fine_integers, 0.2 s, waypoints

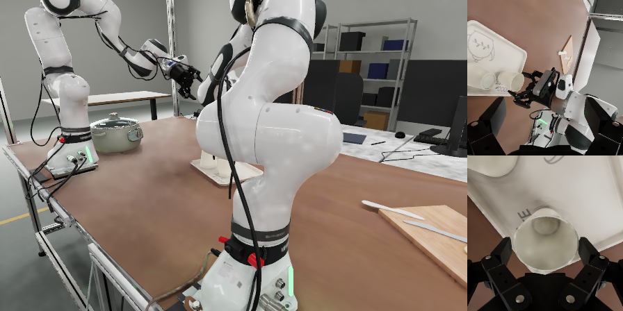R 378 -36 79, -1 -1 -100, 73 -69 0, 87. L 465 227 329, 13 -86 -49, 22 -46 86, 88. Camera -379 -819 469, 68 66 -33, 70 -72 0
37795,-3599,7901,28816,12427,-163,8686,46520,22681,32910,20631,3119,48,8786

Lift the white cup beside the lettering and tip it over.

37822,-3309,7405,28867,12329,-140,4610,46533,22676,32930,20632,3120,45,8784
